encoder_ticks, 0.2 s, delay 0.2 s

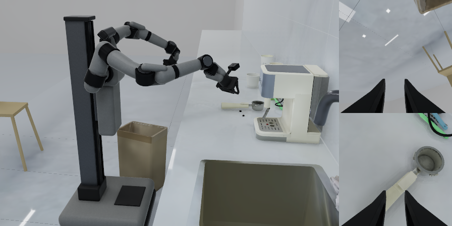R joints -66 26 -42 -78 45 49 -22, 647 -51 95, 57 47 -68, 72 -69 13, 23. L joints -100 72 -112 -74 1 33 -87, 225 588 33, -48 26 -84, -69 -71 17, 23. Camera 484 -1691 573, -9 93 -34, 99 10 0
1298,2342,1574,1165,2556,2610,1802,23,906,2873,779,1209,2061,2420,1053,23

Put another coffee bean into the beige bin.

1361,2269,1683,1341,2577,2663,1938,24,906,2873,779,1209,2061,2420,1053,25
